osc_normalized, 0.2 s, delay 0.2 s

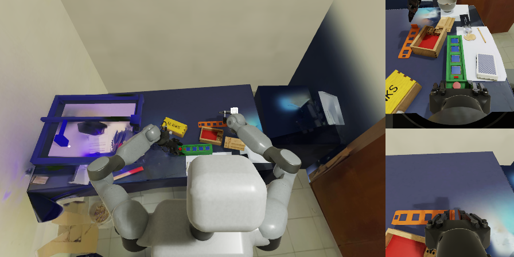R 733 -208 52, 57 2 -82, 4 -100 0, 26. L 518 86 30, 3 -61 -79, -100 -4 0, 54. Camera -87 24 1347, 50 0 -86, -1 -100 -1

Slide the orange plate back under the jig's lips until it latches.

[-0.003, -0.004, -0.041, 0.000, 0.000, 0.000, 0.42, 0.000, 0.000, 0.000, 0.000, 0.000, 0.000, 0.71]
